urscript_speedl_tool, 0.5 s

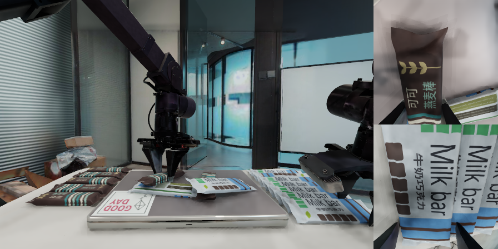R 304 160 295, 3 96 27, 3 -27 96, 57. L -53 140 396, -2 99 -13, 85 -5 -53, 34. Camera 181, 0 5 100, 100 0 0

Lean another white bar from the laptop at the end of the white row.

speedl(in_tool([0.118, 0.033, -0.113, 0.12, 0.15, -0.28]), a=5) # right
rq_move(93) # right
speedl(in_tool([-0.026, -0.011, -0.052, 0.01, 0.00, 0.12]), a=5) # left
rq_move(255) # left
